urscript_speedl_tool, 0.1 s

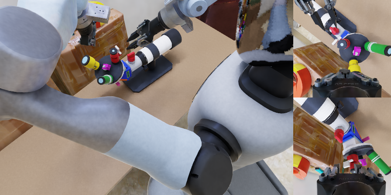R -68 669 640, -73 68 4, 0 5 -100, 37. L -193 639 605, -1 95 33, -16 32 -93, 0. Camera 1415, 0 86 51, 100 0 0

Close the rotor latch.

speedl(in_tool([0.050, -0.047, -0.013, -0.01, 0.08, 0.14]), a=5) # right
rq_move(163) # right
speedl(in_tool([0.038, -0.035, -0.006, -0.17, 0.01, -0.34]), a=5) # left
rq_move(255) # left
